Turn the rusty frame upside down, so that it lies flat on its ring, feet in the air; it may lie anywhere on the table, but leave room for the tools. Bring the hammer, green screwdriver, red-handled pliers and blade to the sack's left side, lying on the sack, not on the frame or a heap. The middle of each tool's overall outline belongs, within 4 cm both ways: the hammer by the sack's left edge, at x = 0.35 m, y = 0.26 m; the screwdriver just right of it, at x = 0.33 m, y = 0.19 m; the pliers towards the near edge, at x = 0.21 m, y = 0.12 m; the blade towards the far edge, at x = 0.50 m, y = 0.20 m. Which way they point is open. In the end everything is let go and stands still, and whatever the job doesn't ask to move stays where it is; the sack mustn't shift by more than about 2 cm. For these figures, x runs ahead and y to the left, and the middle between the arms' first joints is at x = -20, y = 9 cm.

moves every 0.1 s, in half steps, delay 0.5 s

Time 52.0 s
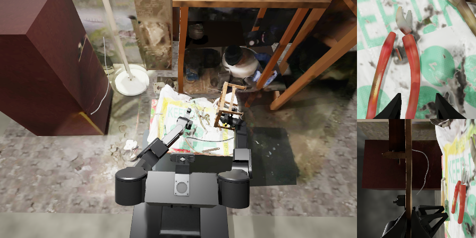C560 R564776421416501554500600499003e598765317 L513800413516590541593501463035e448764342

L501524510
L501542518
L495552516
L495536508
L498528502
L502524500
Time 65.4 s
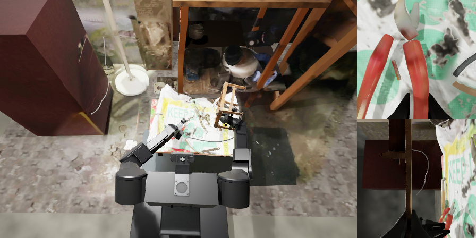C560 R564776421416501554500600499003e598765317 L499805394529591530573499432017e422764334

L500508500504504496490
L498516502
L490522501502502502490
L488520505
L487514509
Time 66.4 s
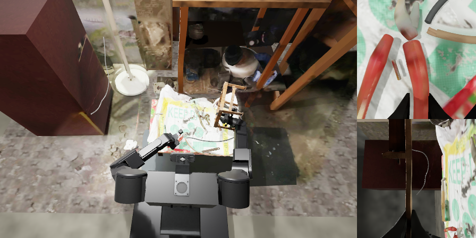C560 R564776421416501554500600499003e598765317 L496812381535590526562498422017e412764326

L491498515
L491498513
L489498515
L491498513
L491498513
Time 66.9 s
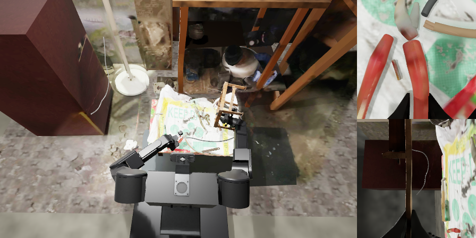C560 R564776421416501554500600499003e598765317 L496814380536590525561498421017e412765326

L493500508
L493500508
L493500508
L494500506
L496498506
L498498504
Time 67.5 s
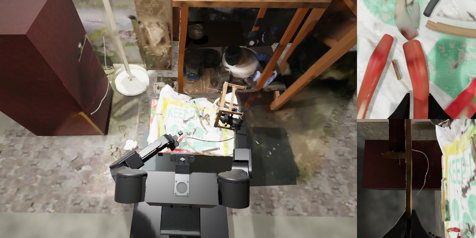C560 R564776421416501554500600499003e598765317 L495814380536590526561499421017e412764326

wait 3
L500498502500500500517
L502498500500500500517
L502500500500500498516
hold
hold
L502500496
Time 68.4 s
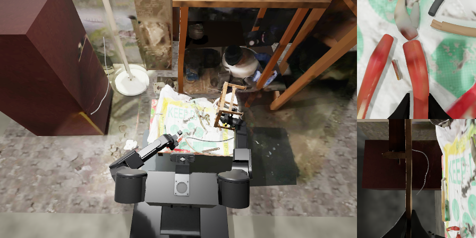C560 R564776421416501554500600499003e598765317 L495814381535590527561500421018e412764326

L502500496
L500468496
L498438494
L541418489505510492500
L585414486509520485500
L608442480507524482500
L610470474505524484500
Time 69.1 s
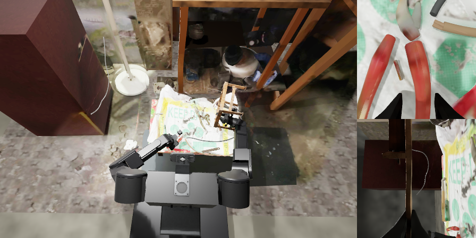C560 R564776421416501554500600499003e598765317 L494814381534591526561500421033e412764327

L596490475505520488500
L561496484503514492500
L559496488502514494500
L569496489503514492500
L589494482505518490500e561516512
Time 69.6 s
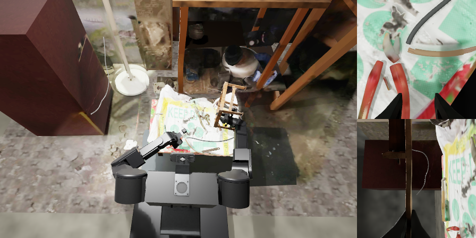C560 R564776421416501554500600499003e598765317 L507801377543587525551499414033e415764330

L569492485505514492500e548514507
L563496485501512492500
L567502483503516492500
L582500482503518492500
L569490487502514494500
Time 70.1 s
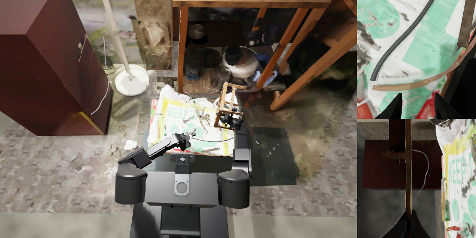C560 R564776421416501554500600499003e598765317 L523801374551583521539499408033e425766333

L553492492502510494500
L545496493504510494500
L545500489502510496500
L545494489502508496500
L537492493502506496500
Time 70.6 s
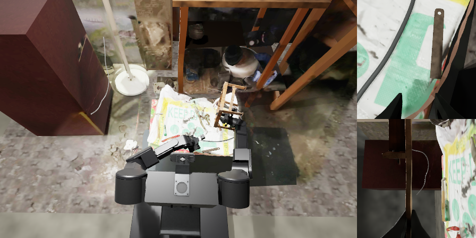C560 R564776421416501554500600499003e598765317 L538800370558580516529498404033e435767336

L530494494502506498500
L527494494502506498500
L529492494502506496500
L527492494502506496500
L527494494502506498500
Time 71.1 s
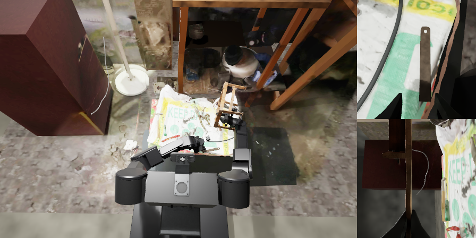C560 R564776421416501554500600499003e598765317 L545801369562577514523499403033e440767338

L522492496
L518492497
L514492497
L512494497
L514492497
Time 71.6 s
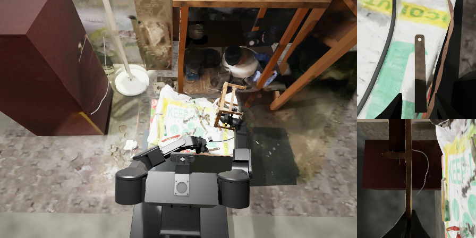C560 R564776421416501554500600499003e598765317 L548801368563577512520499402033e443767339

L514492497
L510494499
L504496500
hold
hold
L514522505500504502500
